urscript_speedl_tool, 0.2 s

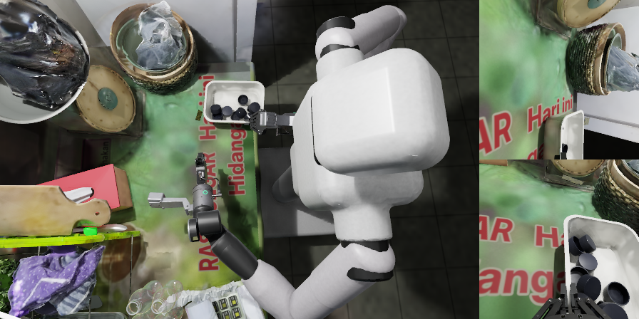R 28 971 340, -85 50 16, 4 -24 97, 3. L -123 894 199, -11 53 84, -7 -85 53, 0. Camera 1041, 0 98 21, 100 0 0

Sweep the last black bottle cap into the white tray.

speedl(in_tool([0.084, -0.036, 0.099, 0.12, -0.04, 0.12]), a=5) # right
rq_move(255) # right
speedl(in_tool([0.000, 0.000, 0.000, 0.00, 0.00, 0.00]), a=5) # left
rq_move(255) # left
